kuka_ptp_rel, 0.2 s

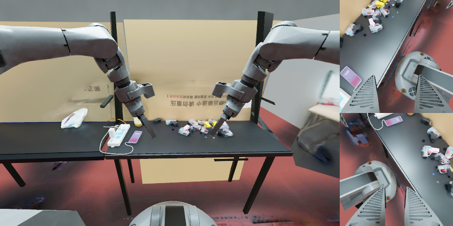R joints 20 -59 -94 -106 58 -72 44, 286 -182 234, 16 28 -95, 86 -51 0, 51. L joints -21 50 97 -101 -70 71 -32, 298 129 225, 17 -29 -94, -87 -50 0, 108. Base. Camera -243 26 589, 89 0 -46, 1 -100 1

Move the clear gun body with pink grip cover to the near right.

R: GRIP(50.4)
L: GRIP(108.2)
SET_base({forward 9.8, left -0.2, turn_left 0.00})
